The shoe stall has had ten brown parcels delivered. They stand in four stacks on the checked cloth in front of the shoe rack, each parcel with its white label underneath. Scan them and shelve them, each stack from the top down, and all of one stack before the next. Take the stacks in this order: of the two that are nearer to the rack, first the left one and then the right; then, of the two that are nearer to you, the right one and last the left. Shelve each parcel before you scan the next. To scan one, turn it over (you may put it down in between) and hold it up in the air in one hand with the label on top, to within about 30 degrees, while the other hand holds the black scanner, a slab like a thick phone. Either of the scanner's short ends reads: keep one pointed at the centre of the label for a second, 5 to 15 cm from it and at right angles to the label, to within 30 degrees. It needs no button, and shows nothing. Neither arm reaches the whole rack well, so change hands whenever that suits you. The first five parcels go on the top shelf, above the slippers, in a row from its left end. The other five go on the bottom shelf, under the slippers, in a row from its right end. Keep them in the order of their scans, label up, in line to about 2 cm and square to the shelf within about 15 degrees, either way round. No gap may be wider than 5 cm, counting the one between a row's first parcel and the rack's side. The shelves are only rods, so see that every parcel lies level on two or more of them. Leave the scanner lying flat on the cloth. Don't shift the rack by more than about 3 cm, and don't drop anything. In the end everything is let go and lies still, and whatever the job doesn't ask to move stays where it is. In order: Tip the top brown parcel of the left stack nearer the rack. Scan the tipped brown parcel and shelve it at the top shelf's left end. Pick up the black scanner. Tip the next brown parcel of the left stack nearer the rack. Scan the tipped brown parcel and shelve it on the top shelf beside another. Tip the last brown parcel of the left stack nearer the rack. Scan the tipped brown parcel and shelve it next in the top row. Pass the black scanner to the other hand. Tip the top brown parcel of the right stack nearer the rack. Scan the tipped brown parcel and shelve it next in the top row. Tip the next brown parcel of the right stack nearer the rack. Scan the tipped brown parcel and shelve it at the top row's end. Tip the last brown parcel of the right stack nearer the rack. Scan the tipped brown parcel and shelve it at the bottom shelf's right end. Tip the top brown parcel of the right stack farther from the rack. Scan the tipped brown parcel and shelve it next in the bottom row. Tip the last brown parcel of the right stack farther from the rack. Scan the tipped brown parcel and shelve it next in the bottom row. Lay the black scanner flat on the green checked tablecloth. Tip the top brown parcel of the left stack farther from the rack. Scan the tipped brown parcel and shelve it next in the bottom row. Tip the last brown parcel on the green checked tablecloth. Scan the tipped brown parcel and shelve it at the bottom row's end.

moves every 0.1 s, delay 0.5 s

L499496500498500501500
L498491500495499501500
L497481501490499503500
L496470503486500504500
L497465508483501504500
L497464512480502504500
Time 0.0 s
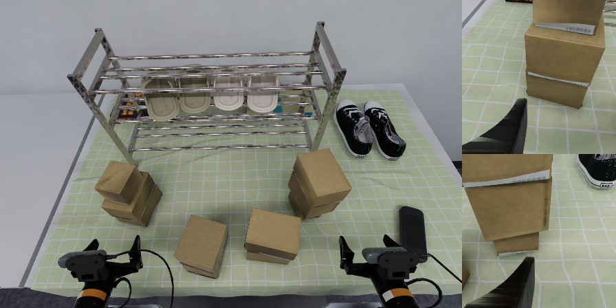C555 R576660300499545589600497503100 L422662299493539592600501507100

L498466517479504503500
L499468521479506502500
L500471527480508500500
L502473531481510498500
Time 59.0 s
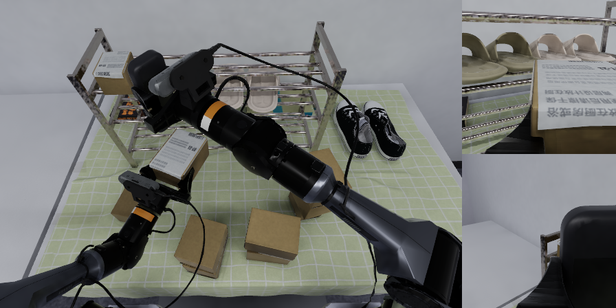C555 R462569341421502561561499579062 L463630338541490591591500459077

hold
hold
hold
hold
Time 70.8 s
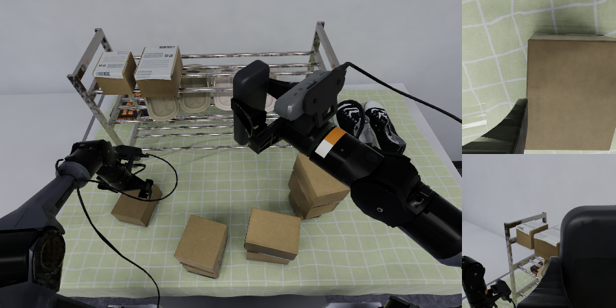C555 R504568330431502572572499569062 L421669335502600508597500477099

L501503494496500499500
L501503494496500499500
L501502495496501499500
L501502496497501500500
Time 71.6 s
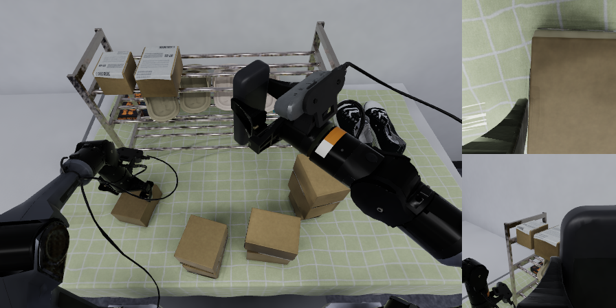C555 R504568330431502572572499569062 L421672335501600504597499478099

L499497498502500499500
L498493497504500498500
L498483493510500497500
L498474491516500495500
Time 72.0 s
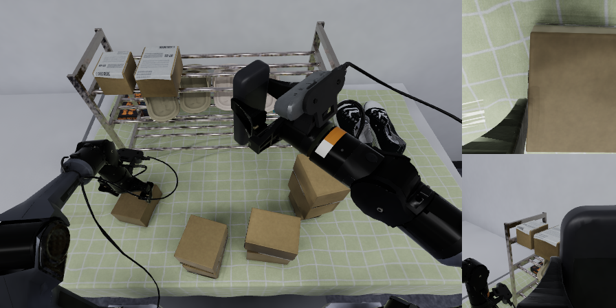C555 R504568330431502572572499569062 L421672334501600502597499478099

L497471491520500495500
L497470492522500496500
L498476495518500497500
L499482497515500498500
L500490500510500499500
L500494502506499500500
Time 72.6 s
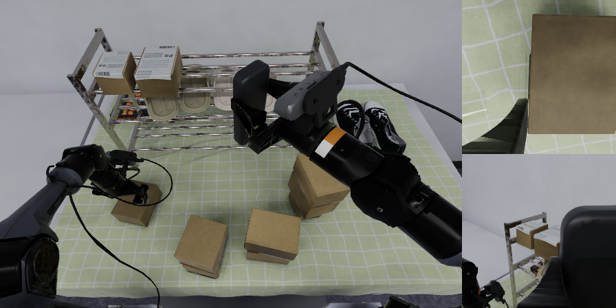C555 R504568330431502572572499569062 L419666330506599513597497477099

L500497503504499500500
L500497503503499500500
L500497503503499500500
L500497503503499500500
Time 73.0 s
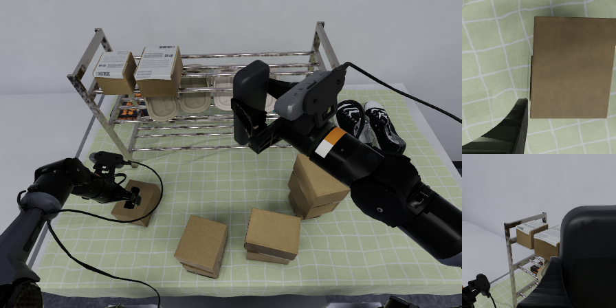C555 R504568330431502572572499569062 L418660327509596528597498476099

L500498502
L501499502
hold
hold
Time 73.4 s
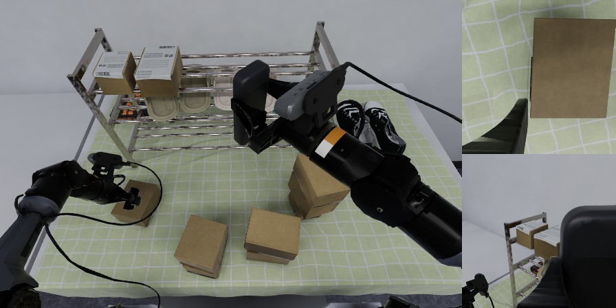C555 R504568330431502572572499569062 L418659327509595529597498476099

hold
hold
L499501503497500500500
L499503507495501501500
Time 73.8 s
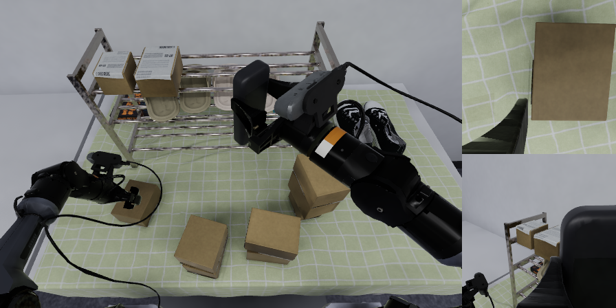C555 R504568330431502572572499569062 L418659328508595531597499477099

L497510513489501502500
L497516515483502503500
L498515510485502503500
L500516504487502503500
L502517501488502503500
L502517501489501503500
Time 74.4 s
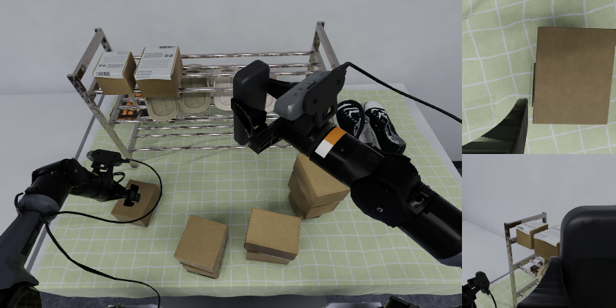C555 R504568330431502572572499569062 L418659331508595529597499478099

L502515500490501503500
L501513499492501502500
L501508498494501502500
L501507498494502502500
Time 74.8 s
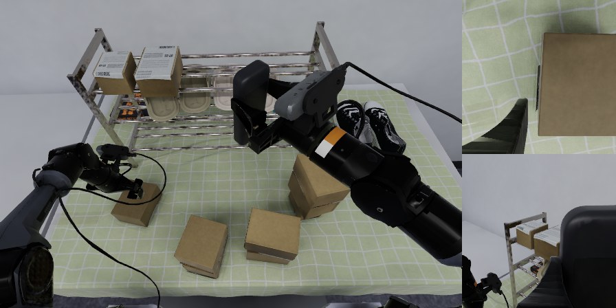C555 R504568330431502572572499569062 L418664334505599515597498477099

L501508498494502502500
L501510497494501502500
L502510497494501502500
L501507497495501501500
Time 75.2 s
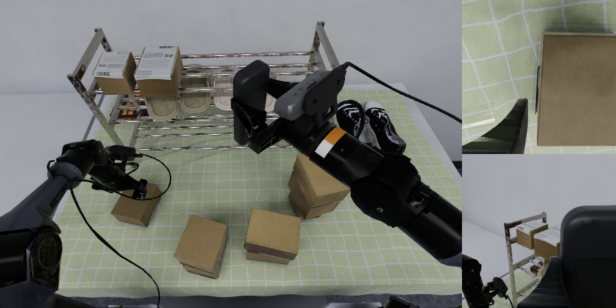C555 R504568330431502572572499569062 L418668335504600509597498477099

L501504497496502501500
L500502498497502501500
L500501498497502501500
L500501498497501501500
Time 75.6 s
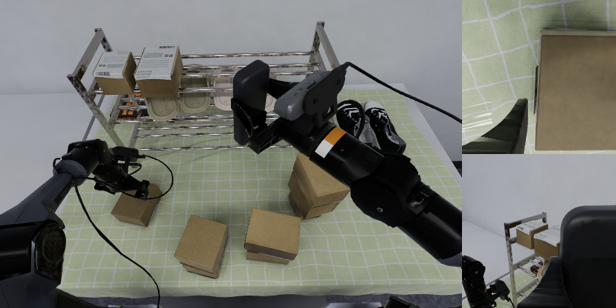C555 R504568330431502572572499569062 L419671335503600505597499477099

L500502498497501501500
L500502498
hold
hold
hold
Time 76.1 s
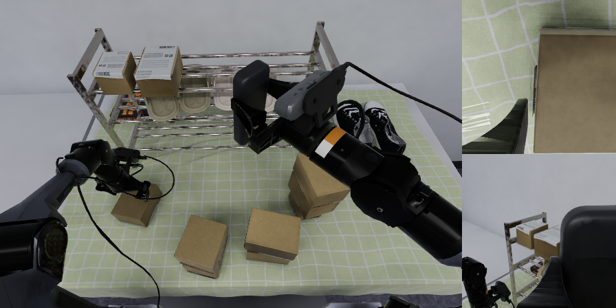C555 R504568330431502572572499569062 L419671335503600504597498477099

hold
L502500500
L504501499500501500500
L504501499
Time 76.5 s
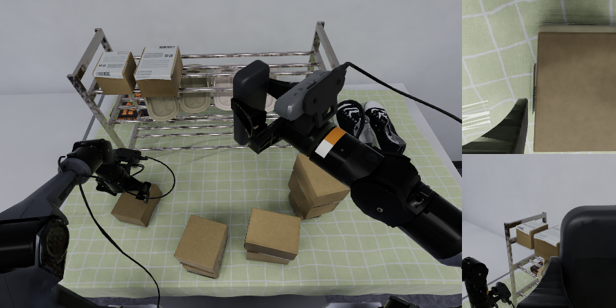C555 R504568330431502572572499569062 L419672334502600502597499476099

L502501499
L501502499
L500504499
L500506499
L500508499
L500511498
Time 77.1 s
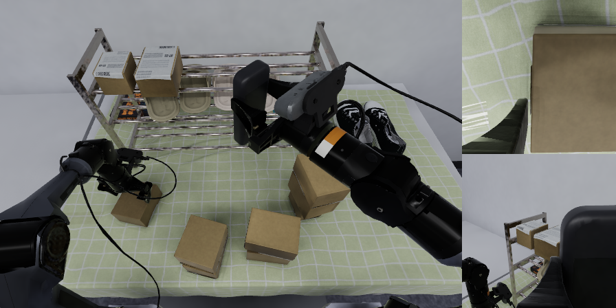C555 R504568330431502572572499569062 L420672335502600502597499475099

L500512499
L500510500
L499509500500500500500
L499510499499500501500
L499511498498500501500
L499511497497500501500
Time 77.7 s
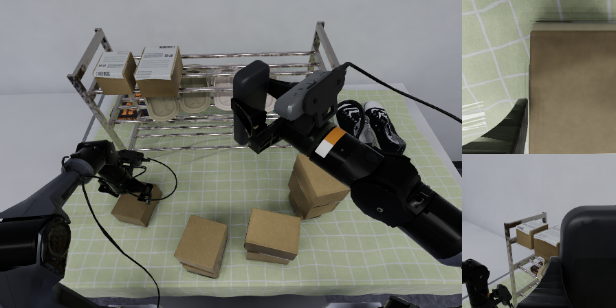C555 R504568330431502572572499569062 L420674334502600500597498475099

L499510497
L499510496497500501500
L499510495495500501500
L499510494494500502500
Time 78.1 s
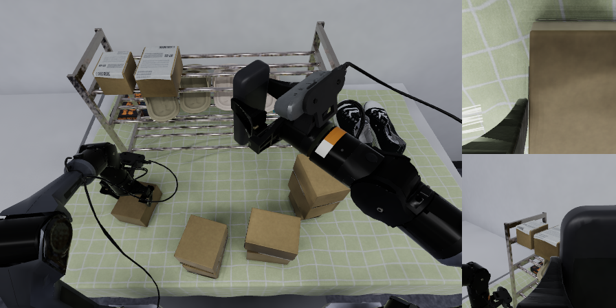C555 R504568330431502572572499569062 L420676333501600499597498475099

L499509494494500502500
L499507494495500501500
L499505496496500501500
L499502497
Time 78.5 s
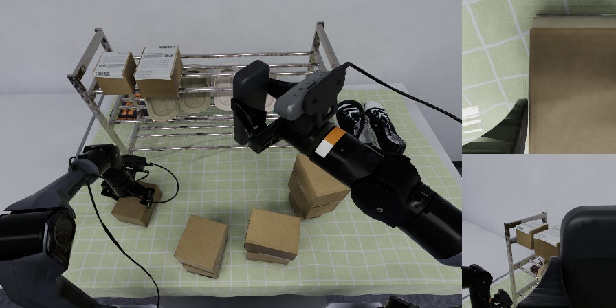C555 R504568330431502572572499569062 L420679332500600495597498475099

hold
hold
hold
hold
